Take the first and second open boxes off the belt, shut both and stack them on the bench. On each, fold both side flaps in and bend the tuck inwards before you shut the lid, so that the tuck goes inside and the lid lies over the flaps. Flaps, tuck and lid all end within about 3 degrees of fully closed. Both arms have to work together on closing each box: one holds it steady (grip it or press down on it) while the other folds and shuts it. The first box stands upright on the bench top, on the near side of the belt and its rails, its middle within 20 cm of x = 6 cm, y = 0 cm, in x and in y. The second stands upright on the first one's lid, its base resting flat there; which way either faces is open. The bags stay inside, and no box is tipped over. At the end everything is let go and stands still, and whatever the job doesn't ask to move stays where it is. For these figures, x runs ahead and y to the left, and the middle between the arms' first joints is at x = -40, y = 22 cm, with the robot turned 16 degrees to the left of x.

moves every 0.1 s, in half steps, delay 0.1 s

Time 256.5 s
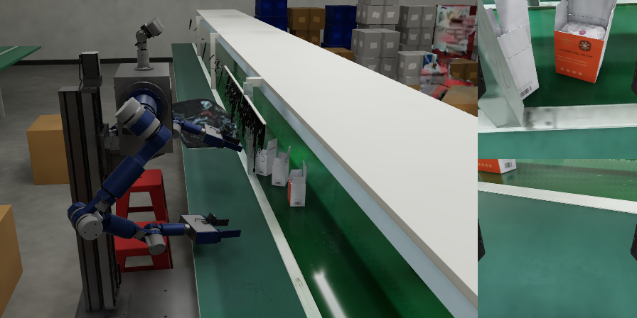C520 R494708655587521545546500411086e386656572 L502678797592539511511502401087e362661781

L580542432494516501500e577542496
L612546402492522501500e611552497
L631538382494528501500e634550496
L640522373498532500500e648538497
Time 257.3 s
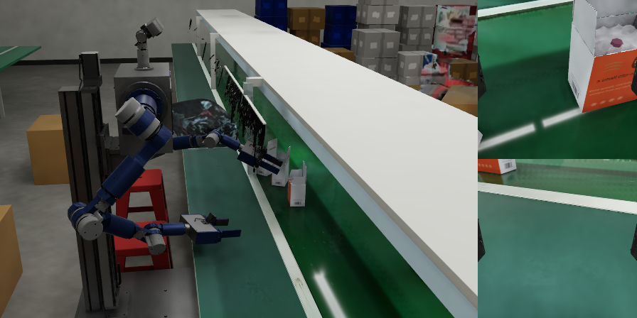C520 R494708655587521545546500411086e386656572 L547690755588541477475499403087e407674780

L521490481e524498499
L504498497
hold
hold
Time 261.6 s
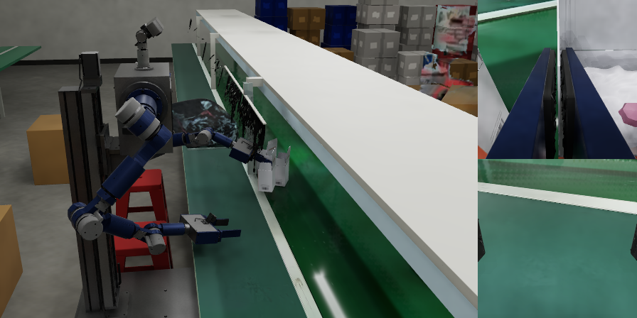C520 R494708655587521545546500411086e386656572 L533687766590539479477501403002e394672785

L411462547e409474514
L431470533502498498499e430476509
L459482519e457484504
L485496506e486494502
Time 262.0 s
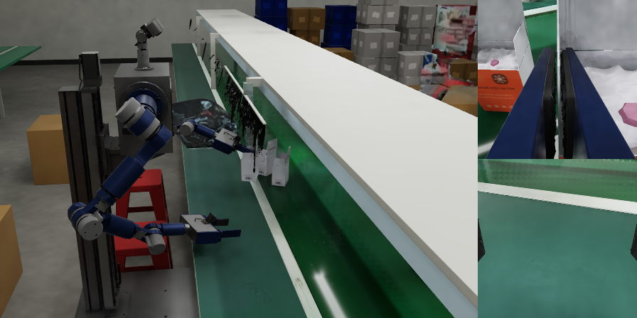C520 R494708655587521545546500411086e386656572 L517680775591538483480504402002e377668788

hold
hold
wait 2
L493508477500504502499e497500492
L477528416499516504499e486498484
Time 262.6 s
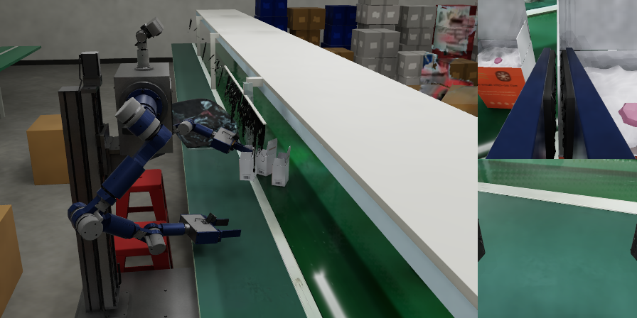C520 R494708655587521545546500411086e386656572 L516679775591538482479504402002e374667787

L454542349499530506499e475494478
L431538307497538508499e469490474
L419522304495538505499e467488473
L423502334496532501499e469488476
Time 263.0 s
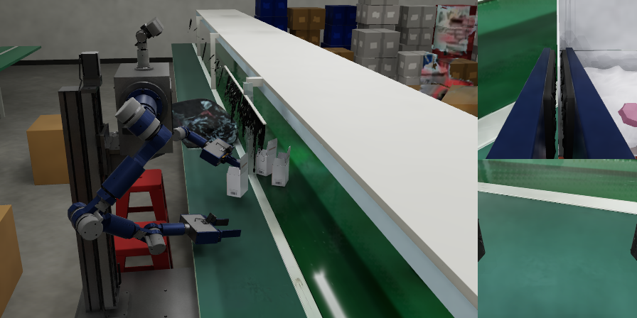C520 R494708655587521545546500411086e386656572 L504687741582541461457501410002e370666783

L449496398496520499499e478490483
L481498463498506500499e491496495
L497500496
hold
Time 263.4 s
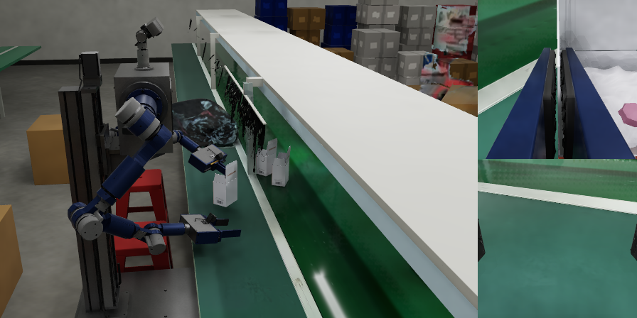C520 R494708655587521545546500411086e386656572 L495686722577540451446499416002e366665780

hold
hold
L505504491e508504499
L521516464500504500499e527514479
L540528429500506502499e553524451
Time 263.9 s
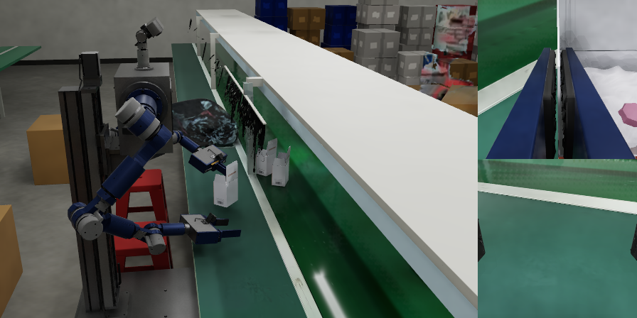C520 R494708655587521545546500411086e386656572 L496687721577540450446500416002e369665778

L556530397499508504499e576528429
L565520374500510502499e594524418
L571502360500512500499e602514415
L569484358500514498499e604504417
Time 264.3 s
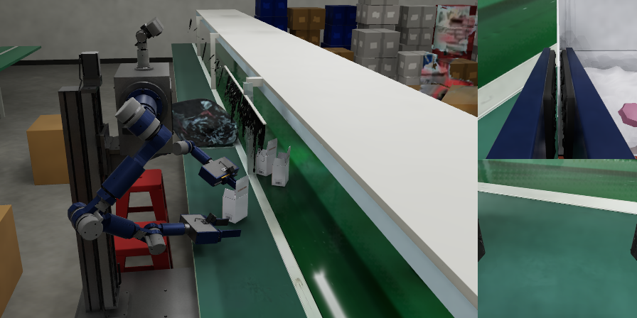C520 R494708655587521545546500411086e386656572 L507694697572543445440498420002e384670765

L560472371500514498499e594494428
L544470399500512498499e574490445
L526478439500508498499e545492468
L509490477e516496488
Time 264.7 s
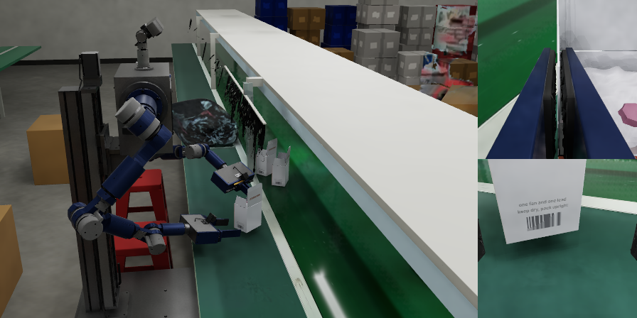C520 R494708655587521545546500411086e386656572 L518690673567542439433500426002e401670751

hold
hold
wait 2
R511506506 L505508491500516500499
R522512513 L509514479500530500499
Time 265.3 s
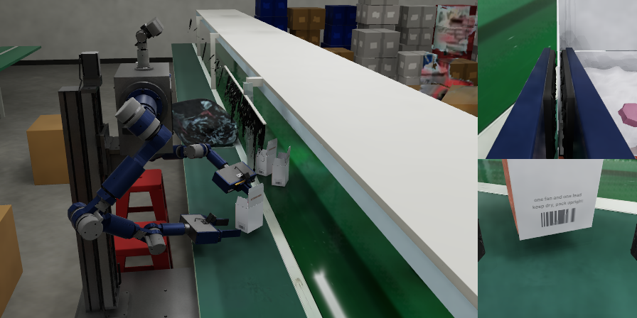C520 R495709655587521545546500411086e386656573 L519689670565542436430499428002e406669752

R530508516 L513516480502532498499
R532506516 L513516481500532498499
R532506516 L510512483500528498499
R530506516 L508516487502524500499
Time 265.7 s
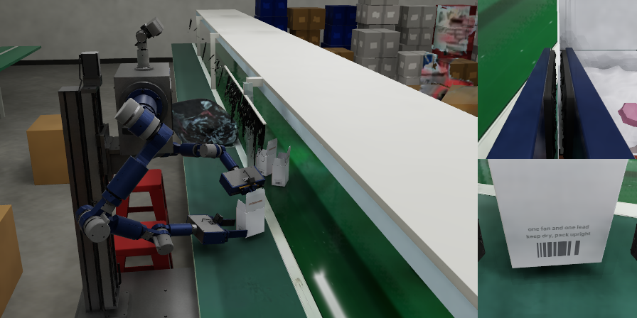C520 R501710658587521545546499411086e391660576 L521693666549542423416500447002e425671767

R528506514 L505512493500514500499
R524506513 L506508501
R517502508 L502510500e486504484
R510500503 L500508500e485504480
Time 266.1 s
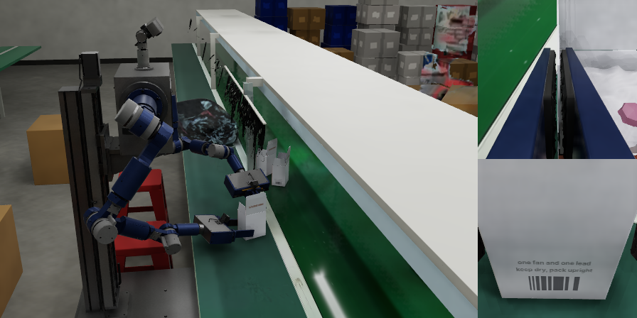C520 R507712661587521545546499411086e395663579 L522695665542542420411501454002e435668773

R504502503500500500471 L498504500500500502514
R500500502500500500471 L500498500500500500512
R500500500500500500490 L498488502500500500507
R500500500500500500495 L496480501
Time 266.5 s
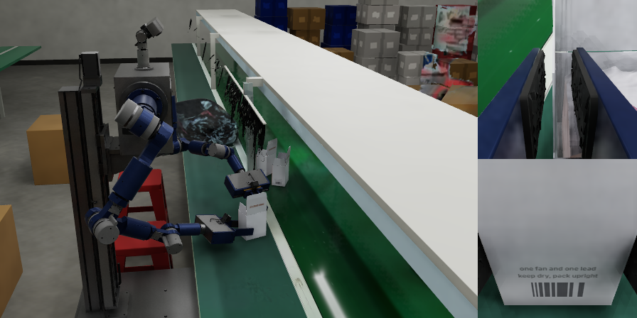C520 R507712661587521545546499411063e395663579 L522695665542542419411500454015e433669771

L498488502
L494492501500500500516e485504488
R500500500500500500506 L490490501500500500516e482504485
L490492501
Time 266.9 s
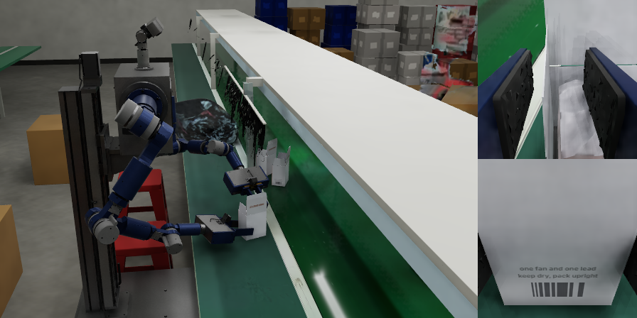C520 R507712661587521545546499411062e395663579 L521692664542542419411500454030e431669770

L494494501
L494494499
L494494499
L494494501
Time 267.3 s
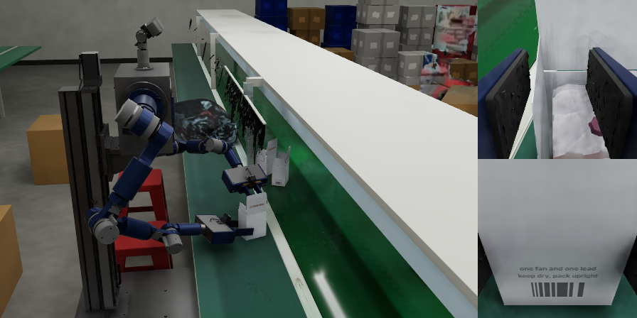C520 R507712661587521545546499411062e395663579 L520690665542541419411500454032e430670769

L496496501
hold
Le493502493
Le493502493
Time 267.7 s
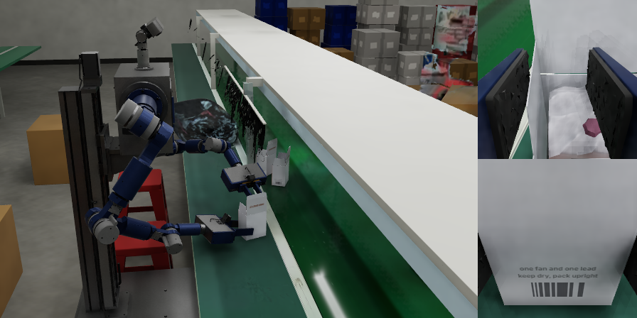C520 R507712661587521545546499411062e395663579 L519689665542541419411500454032e429670769

hold
hold
hold
L489502494500500500512
L477502489500500500512
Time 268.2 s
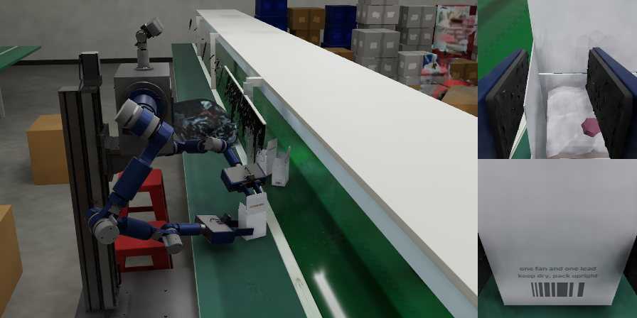C520 R507712661587521545546499411062e395663579 L518689664542542419411500454037e428670768

L474504486
L472506486
L472478486
L474448486e473498460
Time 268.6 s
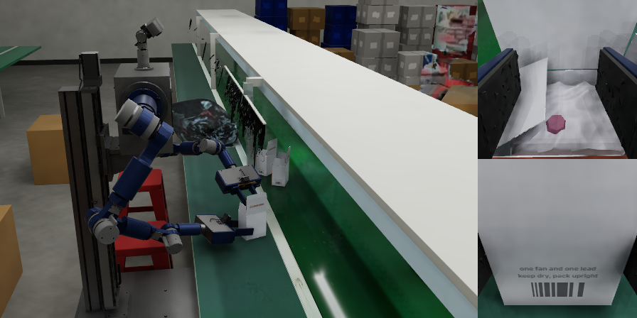C520 R507712661587521545546500411062e395663579 L512689662541542419411500454044e423671765

L487466492500500500540e482498469
L496494497500500500540
L500502500500500500517
hold
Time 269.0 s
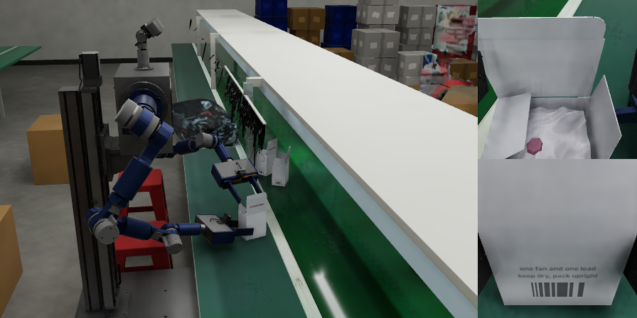C520 R507712661587521545546500411062e395663579 L510682659542541419411500454084e420671761

hold
hold
L500524500
L500548500
L500532502500500500462
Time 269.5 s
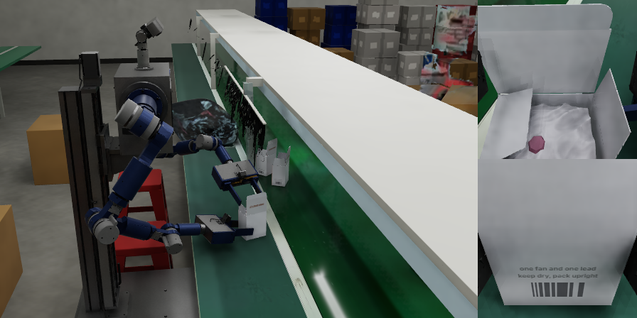C520 R507712661587521545546500411062e395663579 L511685660542540419411500454084e420671761

L500506500500500500462
L500500500500500500485
hold
hold
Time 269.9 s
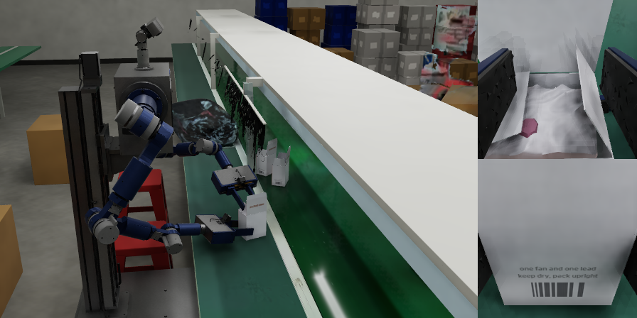C520 R507712661587521545546500411062e395663579 L510689660541541419411500454049e419671762

hold
hold
L506512503
L511524506
L508526503
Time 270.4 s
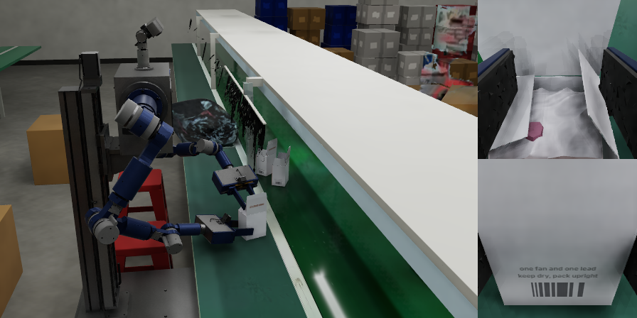C520 R507712661587521545546500411062e395663579 L511690660542540419411500454048e420671763

L502524500e495500495
L498490502492500497471e488502502
L498456502485500492471
L498450502483500492489
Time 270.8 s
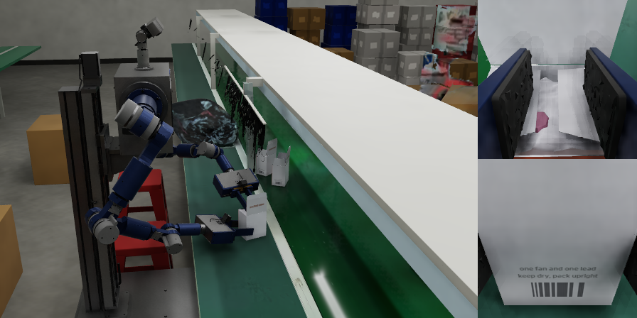C520 R507712661587521545546500411062e395663579 L512691660543537417411500454025e419672764

L498446502481500491500
L498472502491500495500
L498496502
hold
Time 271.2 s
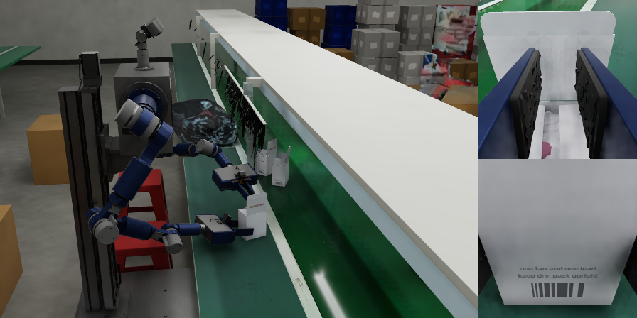C520 R507712661587521545546500411062e395663579 L511683661544527414411500454019e418672768

hold
hold
L507476493
L514454486
L516446484
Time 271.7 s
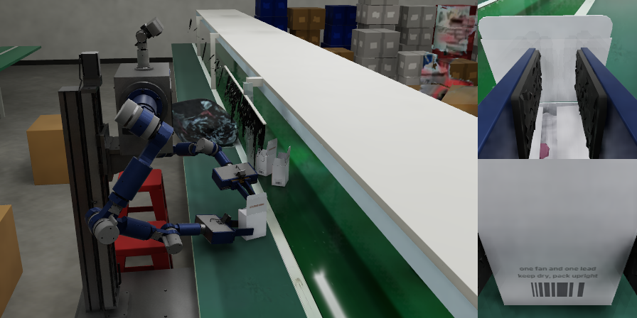C520 R507712661587521545546500411062e395663579 L512680660544528414411500454019e419672766

L516446484
L515470482
L511494479e504492472
L503510492e494498487
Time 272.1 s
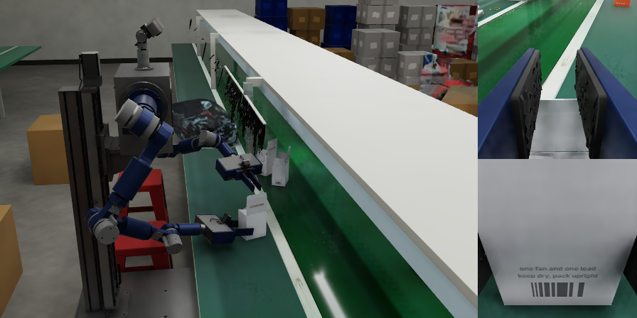C520 R507712661587521545546500411062e395663579 L515671656544526414411500454019e422670760

L497518506
L494522511
L494522513
L495524509
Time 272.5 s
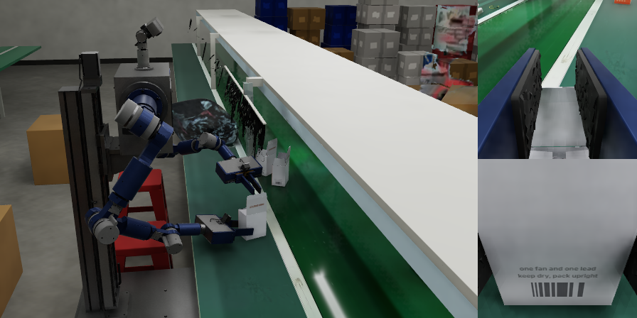C520 R507712661587521545546500411062e395663579 L515674657544526414411500454019e421671760

L495524507
L499514504
L500504502
L500486498
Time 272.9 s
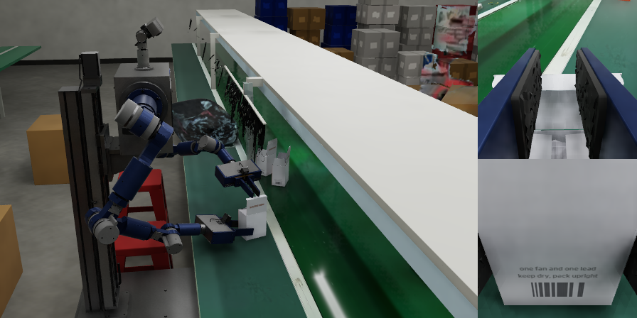C520 R507712661587521545546500411062e395663579 L514678658544526414411500454019e420671762

L503470494
L511480481
L516494470
L516506470
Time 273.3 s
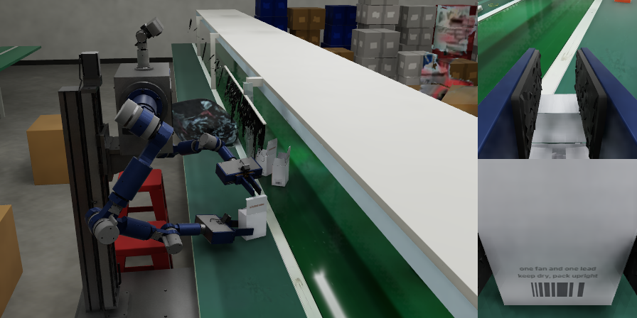C520 R507712661587521545546500411062e395663579 L515675656544527414411500454019e421670760

L516512474
L503514496
L491514519
L486514528
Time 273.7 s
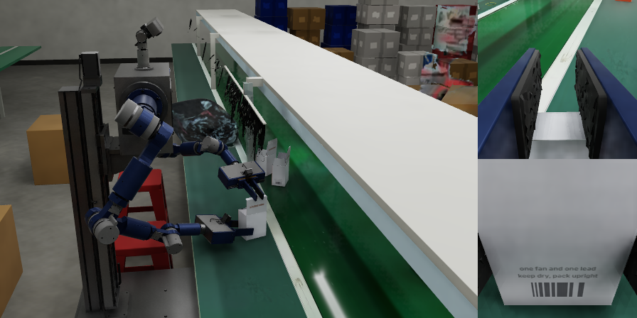C520 R507712661587521545546500411062e395663579 L517677652544527414411500454019e423669758

L484512530e475510521
L482518532e474510525
L481524534
L486528528
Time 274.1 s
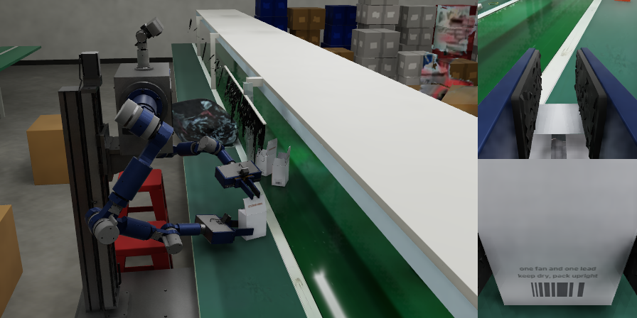C520 R507712661587521545546500411062e395663579 L514679659544525414411500454019e419671763

L487532522
L489530519
L492530515
L494526511
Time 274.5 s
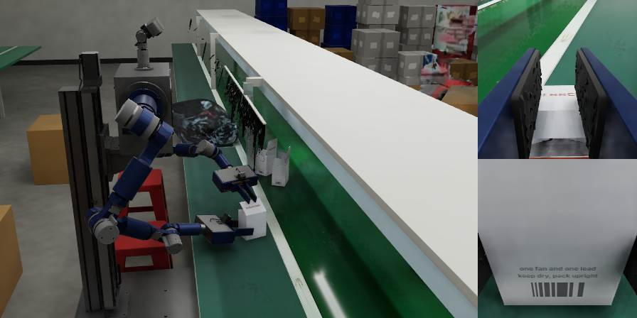C520 R507712661587521545546500411062e395663579 L511686664544526414411500454019e417673769

L497524508
L497520506
L497518504
L497492506
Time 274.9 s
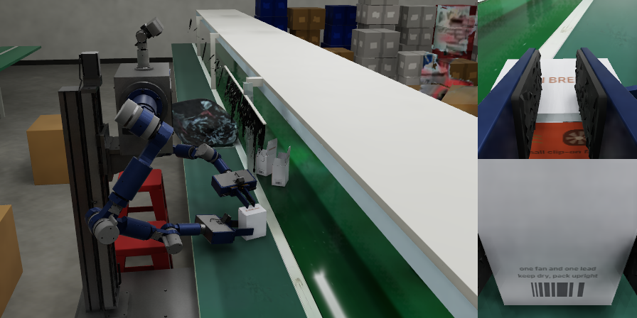C520 R507712661587521545546500411062e395663579 L510691666544526414411500454019e416673772

L497468508
L489452519500498500540
L484440532500498500540
L491462521500500500540
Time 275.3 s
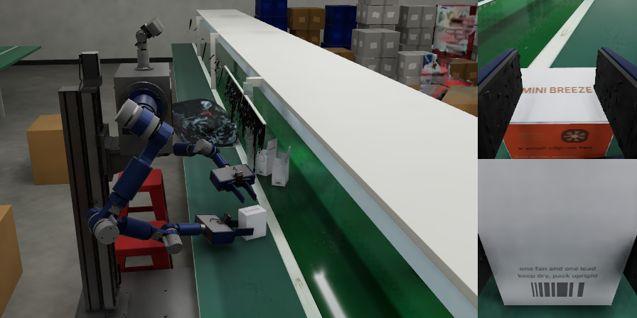C520 R507712661587521545546500411062e395663579 L508684669545527415411500454050e414673773

L497492504500500500528
L498502502500500500510
hold
hold
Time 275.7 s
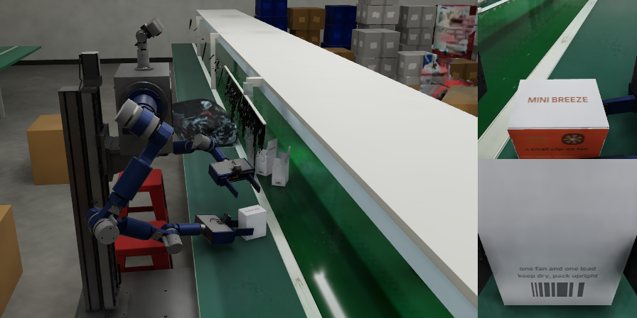C520 R507712661587521545546500411062e395663579 L508681670545526415411500454086e412674773

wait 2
L502506518497496504500e487502504
L505522567494482511500e450502512
L505542632493464521500e403500519
L490560684496454528500e370490525
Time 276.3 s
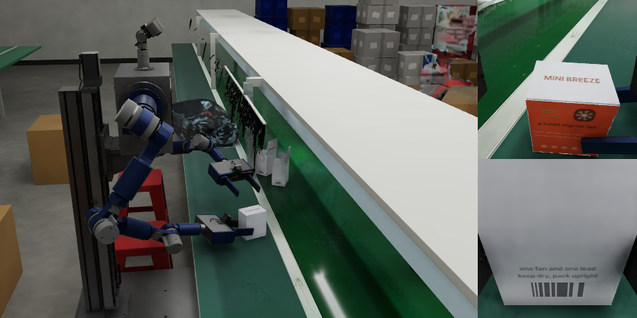C520 R507712661587521545546500411062e395663579 L509684681552527419417493445086e404673775

L465568717501450526500e351476527
L444562723507450525500e351460529
L433546703509456521500e369450527
L436524659510468515500e400452521
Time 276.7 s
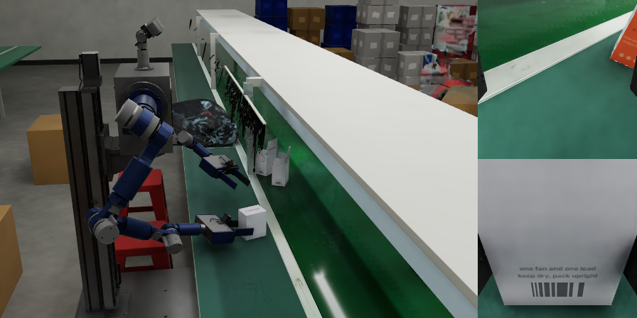C520 R507712661587521545546500411062e395663579 L502696727572539443445481419086e376668780

L455512595507482509500e442468512
L482506532504494503500e477486505
L495502505
L500498500
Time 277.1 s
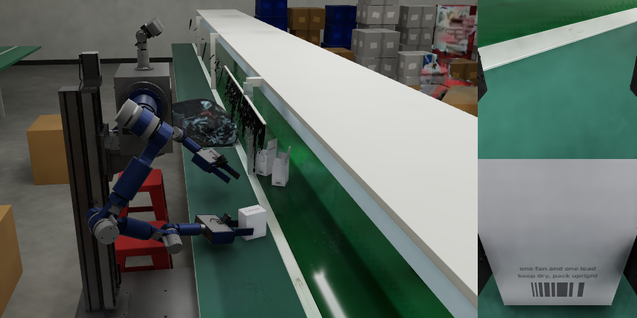C520 R507712661587521545546500411062e395663579 L495698744576545454457482412086e364662783

hold
hold
L518502515502498498500e514508504
L565502557511490495500e548526504
L619492607517480490500e586540503
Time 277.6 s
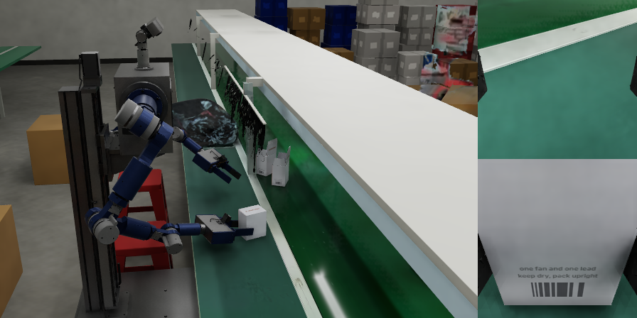C520 R507712661587521545546500411062e395663579 L498698747577546456458484411086e367664783

L651474641518472486500e615544503
L652454649514468486500e621536502
L625446634510470487500e607524502
L577458585505482493500e568512503
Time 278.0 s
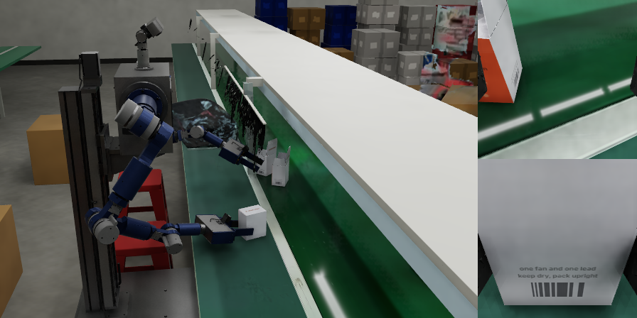C520 R507712661587521545546500411062e395663579 L527692777588543478477498403086e387671784

L530480530503494496500e530504502
L505494505
hold
hold
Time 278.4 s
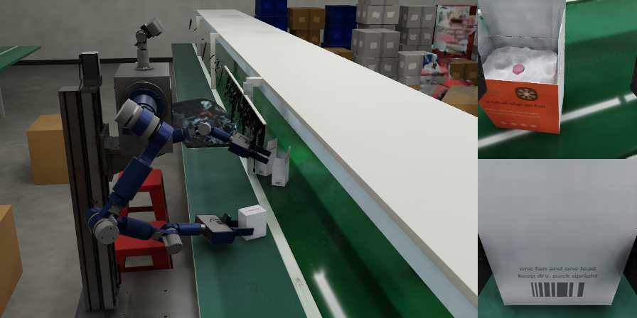C520 R507712661587521545546500411062e395663579 L534689784590541484482501402086e395672784

hold
R500500500500500500524 L508506497500500500460
R500500500500500500524 L519512494500502500460
R494488497500500500507 L525516493500504500460
